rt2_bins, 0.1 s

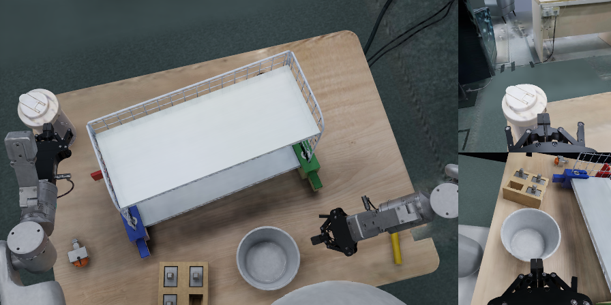R 242 -132 140, 2 84 -54, 99 7 16, 0. L 568 317 198, 94 -14 -31, -15 -99 0, 0. Camera 110 77 1217, 30 -8 -95, -25 -97 0

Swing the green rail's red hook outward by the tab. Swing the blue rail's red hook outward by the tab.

0 132 125 128 128 130 125 255 127 127 124 128 131 125 255
